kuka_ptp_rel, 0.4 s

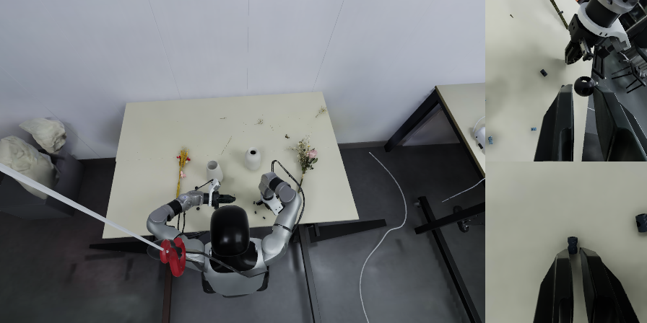R joints -97 -47 104 25 -52 -77 18, 233 -176 13, -23 -14 -96, -47 88 -1, 6. L joints -81 65 -93 -4 -104 9 -39, 254 -2 110, 1 -96 -28, -75 -19 63, 14. Camera -106 -25 1160, 46 -3 -89, -7 -100 0

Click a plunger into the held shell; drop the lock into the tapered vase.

R: PTP_REL {A1 -2.65, A2 -12.59, A3 -7.70, A4 -11.30, A5 -3.64, A6 1.25, A7 -8.09}
R: GRIP(0.0)
L: GRIP(0.0)
